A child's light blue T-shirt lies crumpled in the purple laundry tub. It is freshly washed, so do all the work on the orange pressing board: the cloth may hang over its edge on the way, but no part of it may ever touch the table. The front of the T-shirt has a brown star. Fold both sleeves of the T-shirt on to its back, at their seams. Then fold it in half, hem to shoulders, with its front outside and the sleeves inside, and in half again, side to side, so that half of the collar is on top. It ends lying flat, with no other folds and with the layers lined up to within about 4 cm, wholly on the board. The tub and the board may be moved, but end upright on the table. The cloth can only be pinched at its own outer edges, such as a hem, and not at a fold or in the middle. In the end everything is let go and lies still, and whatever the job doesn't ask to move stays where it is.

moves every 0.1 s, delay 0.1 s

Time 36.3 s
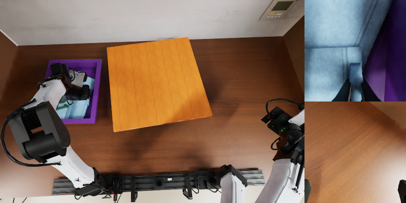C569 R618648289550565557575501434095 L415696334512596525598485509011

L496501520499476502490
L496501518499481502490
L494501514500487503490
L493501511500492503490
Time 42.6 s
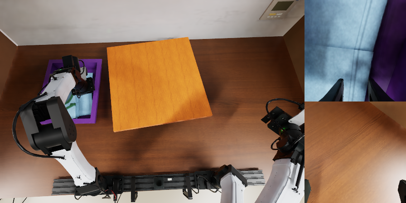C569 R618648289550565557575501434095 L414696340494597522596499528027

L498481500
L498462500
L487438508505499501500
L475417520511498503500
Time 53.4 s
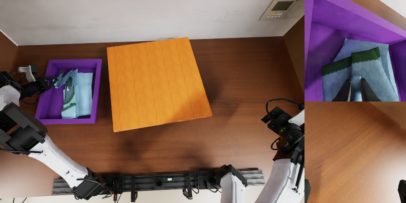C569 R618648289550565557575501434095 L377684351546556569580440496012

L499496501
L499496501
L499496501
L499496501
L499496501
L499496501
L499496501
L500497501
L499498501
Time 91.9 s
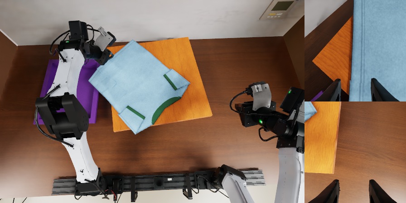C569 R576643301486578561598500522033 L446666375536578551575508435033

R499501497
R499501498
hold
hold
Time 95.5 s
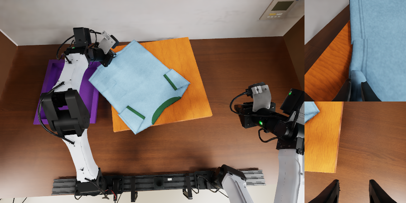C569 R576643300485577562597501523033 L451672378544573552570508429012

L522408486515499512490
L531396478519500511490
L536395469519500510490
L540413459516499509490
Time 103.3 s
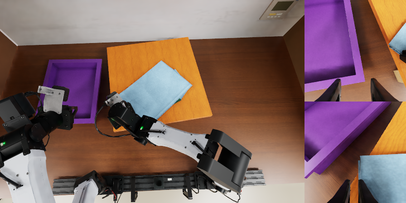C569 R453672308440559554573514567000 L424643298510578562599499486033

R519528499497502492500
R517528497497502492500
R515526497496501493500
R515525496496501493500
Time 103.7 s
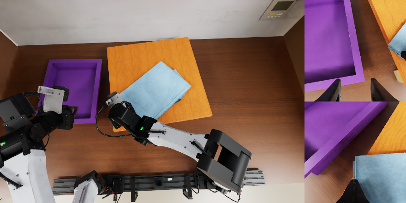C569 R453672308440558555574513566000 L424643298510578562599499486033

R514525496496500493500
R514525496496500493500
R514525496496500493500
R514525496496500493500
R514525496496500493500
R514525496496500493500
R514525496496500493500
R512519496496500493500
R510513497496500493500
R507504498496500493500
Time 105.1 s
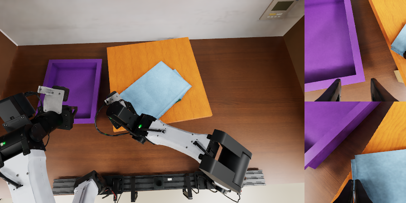C569 R455672307446566552575510565012 L424643298510578562599499486033

R501463499501501502518
R500461499502501504516
R498458500504501506508
R496459502504500507500
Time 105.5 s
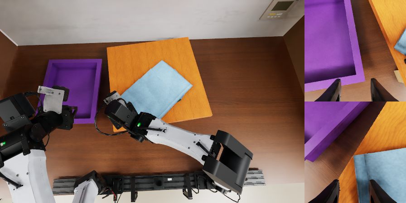C569 R457671306450571550576508565036 L424643298510578562599499486033

R495459503505500508500
R494460503505500508500
R494460503505500508500
R494461503505500508500
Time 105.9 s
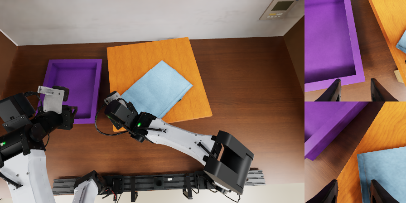C569 R458671306450571550576508565036 L424643298510578562599499486033

R494461504505500508500
R494465503505500507500
R496478502503500505500
R499493501
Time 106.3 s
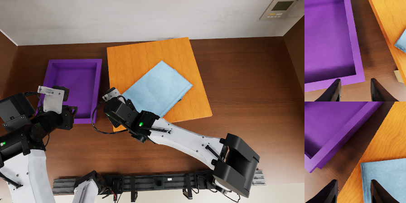C569 R456661307445565553575511565036 L424643298510578562599499486033

hold
R499502500
R499502500
R499502500
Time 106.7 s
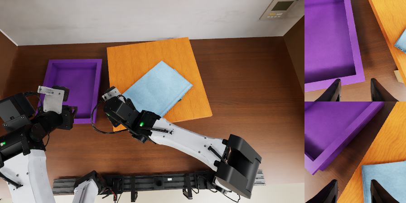C569 R456661307445565553575511565036 L424643298510578562599499486033

R499502500
R500502500
R500503500
R500503500
R500503500
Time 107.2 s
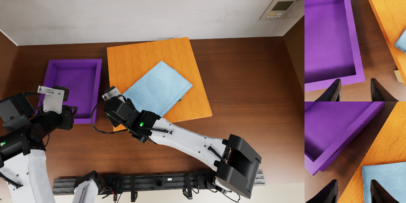C569 R456660307444564553575511565036 L424643298510578562599499486033

R500503500
R500503500
R500503500
R500503500
R500503500
R500503500
R500503500
R504507499
R509511499500498499500
R515519498499496498500
R521525497498495496500
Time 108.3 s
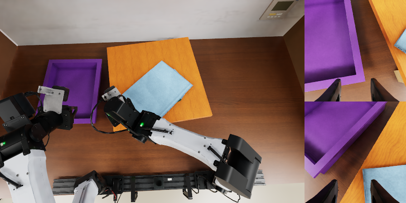C569 R456663307444563553574511566036 L424643298510578562599499486033

R520522498499494498500
R517516502499494499500
R511511503499495500500
R504507504499495500500
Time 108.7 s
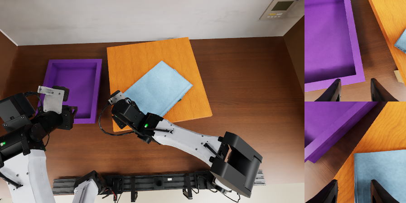C569 R460670307443565551572510568036 L424643298510578562599499486033

R502514503499496500500
R502524503499497499500
R505534501498498497500
R509542499496498495500
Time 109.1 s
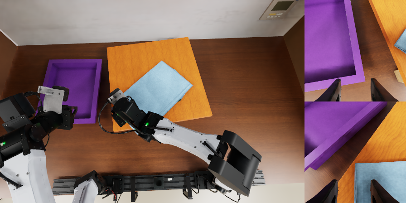C569 R457669309440561552571511570036 L424643298510578562599499486033

R510534498496499495500
R511529497495499495500
R512529496495499494464
R512529496495499494464
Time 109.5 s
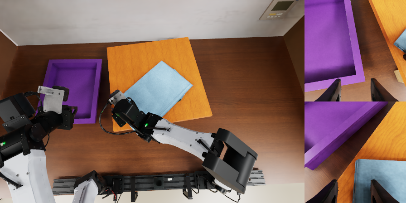C569 R457671310439560552571511570013 L424643298510578562599499486033

R512528496495499494487
R512528496495499494490
R512527496495499494490
R512527497495499494490
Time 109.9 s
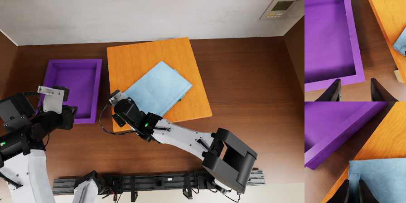C569 R457672310439560552570511570011 L424643298510578562599499486033

R512526497495499494490
R512526497496499494490
R512526497496499494490
R512526497496499494490
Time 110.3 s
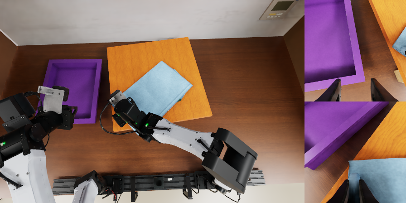C569 R457672310438559552570511571011 L424643298510578562599499486033

R512526496495500493490
R512526497495500493490
R511525497495500494490
R511525497495500494490
R508510497494500495490
R506496497493500496490
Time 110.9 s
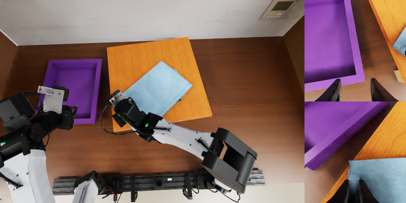C569 R457672310438560551570511571011 L424643298510578562599499486033

R504473499492500498490
R500451501492499503490
R500431507494499508490
R500412513496500513490
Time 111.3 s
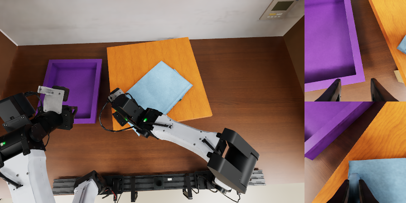C569 R460670308445572543571513570011 L424643298510578562599499486033

R502399518499501516490
R505395520501501517490
R505411515502500516490
R503427509502499514490
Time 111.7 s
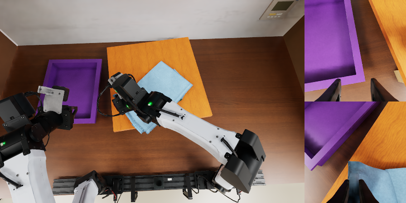C569 R463650315442570541572520567011 L424643298510578562599499486033

R501446502502498511490
R499455500503498510490
R499460499503499509490
R499461499504499508490
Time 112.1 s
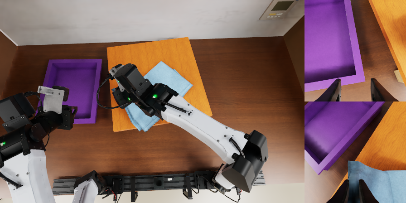C569 R463646316440569539570523567011 L424643298510578562599499486033

R500461500504500508490
R499461500504500508490
R500465500504500508490
R501475499503500506490
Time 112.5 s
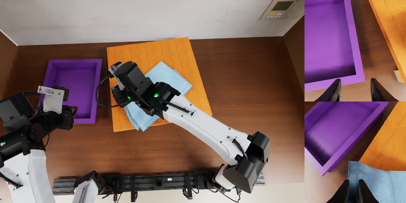C569 R463639316436566541569525568011 L424643298510578562599499486033

R500488500501500503490
R499498501
R499502501
R499504501
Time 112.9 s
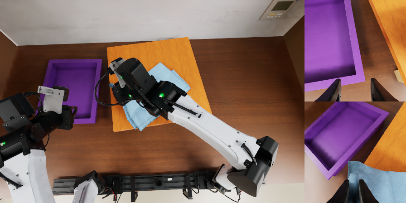C569 R463635316434563542568526568011 L424643298510578562599499486033

R499504501
R499504501
R499504501
R500504500
R500504500
R500504500
R500504500
R500504500
R500504500
R500504500
R500504500
R500504500
R500504500
R510497510498500501490
R520491520496500502490
R534480534494500505490
R538468541494498508490
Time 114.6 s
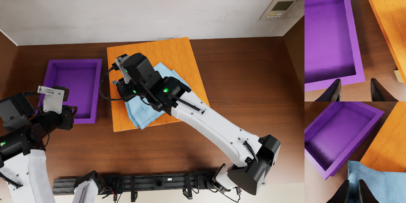C569 R470634322435564541570530564011 L424643298510578562599499486033

R540468543494496510490
R539473541493494511490
R538488539492493511490
R537498539492492512490
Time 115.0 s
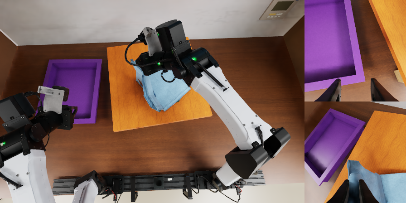C569 R487626340430561538569543558011 L424643298510578562599499486033

R536511537491492512490
R536518535491492513490
R531529530491492514490
R528536527491493515490
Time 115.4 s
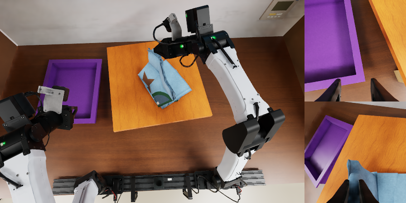C569 R503634355424557531564557552011 L424643298510578562599499486033

R522544522492493515490
R519555517490494514490
R514563510489494512490
R511566505488494511490
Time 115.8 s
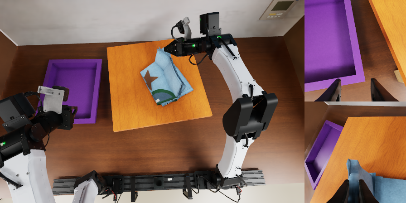C569 R511649365416548527554569548011 L424643298510578562599499486033

R506552500490495509490
R504545497492497506490
R503540496492499501514
R503539496492500498508
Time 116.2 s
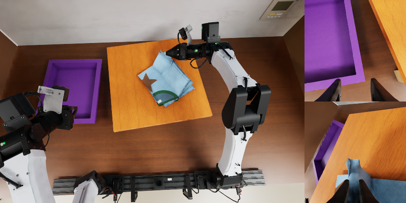C569 R512655366410538521543576549013 L424643298510578562599499486033

R503535497493500497505
R502523496495500498500
R501515496497499498500
R501514495497499498500
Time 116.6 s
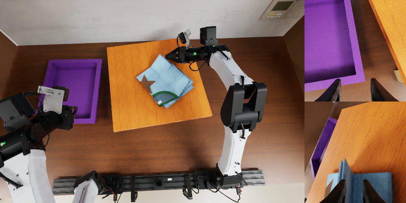C569 R513661366411540520545577545019 L424643298510578562599499486033

R501512497
R501509498499500499515
R501505499499500500515
R500502499500500500507
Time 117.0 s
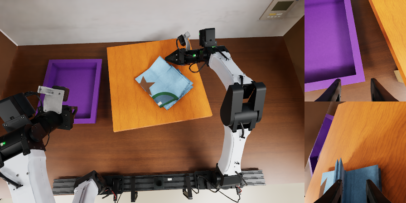C569 R513665365411542519546577544033 L424643298510578562599499486033

hold
hold
R500497501
R513487497
